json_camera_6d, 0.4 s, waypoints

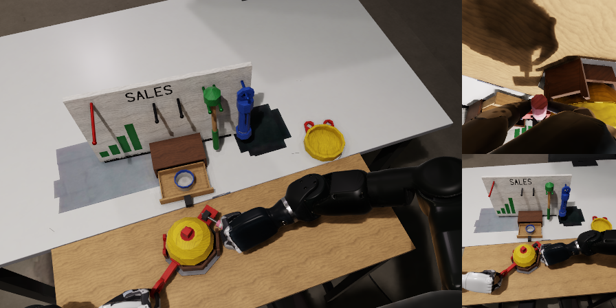R -14 164 838, -53 13 84, -51 74 -43, 14, tips -31 90 169, -32 130 175, -32 98 117, -52 101 114, -69 103 109. L -158 282 771, 41 -37 83, 87 42 -25, 7, tips -7 95 171, -7 128 182, 6 98 122, 25 101 123, 44 103 122. Camera 862, 0 -50 -87
{"right": {"position": [-0.014, 0.164, 0.838], "rotation": [0.678, 0.659, 0.326, -0.514, 0.742, -0.431], "gripper": 0.014, "thumb": [-0.031, 0.090, 0.169], "index": [-0.032, 0.130, 0.175], "middle": [-0.032, 0.098, 0.117], "ring": [-0.052, 0.101, 0.114], "little": [-0.069, 0.103, 0.109]}, "left": {"position": [-0.158, 0.282, 0.771], "rotation": [0.257, -0.832, -0.491, 0.874, 0.418, -0.250], "gripper": 0.007, "thumb": [-0.007, 0.095, 0.171], "index": [-0.007, 0.128, 0.182], "middle": [0.006, 0.098, 0.122], "ring": [0.025, 0.101, 0.123], "little": [0.044, 0.103, 0.122]}}

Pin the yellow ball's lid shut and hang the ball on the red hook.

{"right": {"position": [-0.024, 0.158, 0.839], "rotation": [0.672, 0.670, 0.316, -0.520, 0.730, -0.443], "gripper": 0.000, "thumb": [-0.031, 0.090, 0.169], "index": [-0.032, 0.129, 0.175], "middle": [-0.032, 0.098, 0.117], "ring": [-0.052, 0.101, 0.114], "little": [-0.069, 0.103, 0.109]}, "left": {"position": [-0.160, 0.282, 0.772], "rotation": [0.258, -0.832, -0.491, 0.876, 0.416, -0.245], "gripper": 0.000, "thumb": [-0.007, 0.095, 0.171], "index": [-0.007, 0.128, 0.182], "middle": [0.006, 0.098, 0.122], "ring": [0.025, 0.101, 0.123], "little": [0.044, 0.103, 0.122]}}
